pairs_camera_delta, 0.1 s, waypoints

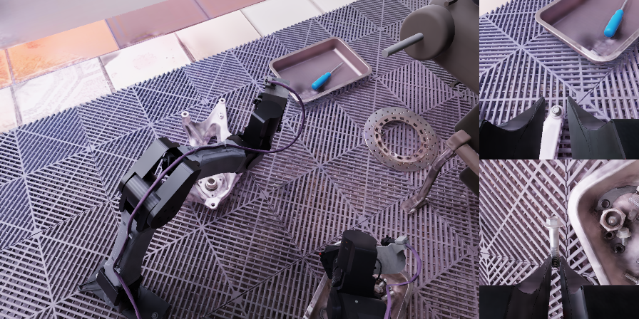R 221 215 714, 32 -17 93, 41 91 3, 8. L 93 -153 868, 26 -74 63, 96 26 -9, 23. Camera 804, 0 -49 -87

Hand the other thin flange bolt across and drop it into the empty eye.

R: position x=-26 y=-40 z=+9 rotation rx=+6.2 ry=-3.1 rz=-12.4 grip=-8 | L: position x=-6 y=+7 z=-47 rotation rx=-2.8 ry=+7.0 rz=+3.7
